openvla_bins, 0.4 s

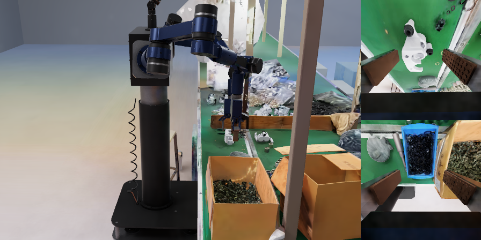R 235 75 1689, 0 94 34, -4 34 -94, 75. L 278 64 2146, -3 100 3, 100 3 -7, 75. Base. Camera 860, 0 -94 -34

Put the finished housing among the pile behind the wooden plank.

128 128 128 128 128 128 255 126 137 128 128 127 128 255 128 128 128
